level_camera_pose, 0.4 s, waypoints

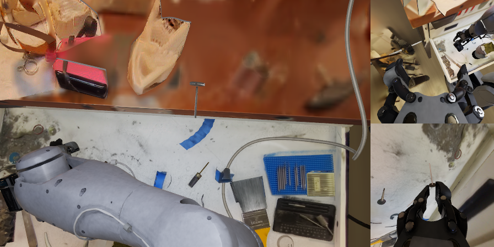R -333 942 131, -22 93 28, -34 -34 88, 14. L -623 641 4, 37 60 71, 89 0 -46, 121. Camera 998, -9 97 21, 100 9 0
R417735283478593528466466588014 L344660251537560571589500454121

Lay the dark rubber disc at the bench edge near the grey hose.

R417735282478593528466466588000
